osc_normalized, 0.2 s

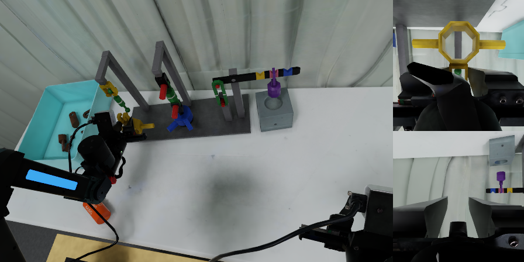R 296 -309 246, 88 -7 -47, 8 100 0, 29. L 501 271 114, 95 15 -27, -16 99 0, 30. Camera 165 -189 705, 45 32 -84, 20 -95 -26

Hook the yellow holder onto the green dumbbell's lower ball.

[0.000, 0.000, 0.000, 0.000, 0.000, 0.000, 0.29, 0.053, 0.005, 0.002, 0.000, 0.000, 0.000, 1.00]
